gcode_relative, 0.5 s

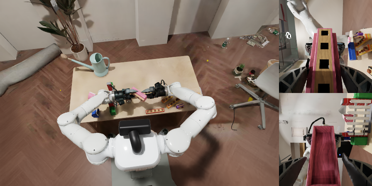R 398 -68 248, -6 100 -1, 1 0 -100, 67. L 418 -12 249, 6 -100 0, 0 0 -100, 52. Camera -138 -21 1304, 46 -1 -89, -6 -100 -2

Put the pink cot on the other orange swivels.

T1 G91 G1 X-1.0 Y16.2 Z0.5 A0.0 B0.0 C0.0 S67.7
T2 G91 G1 X0.0 Y0.0 Z0.0 A0.0 B0.0 C0.0 S10.9
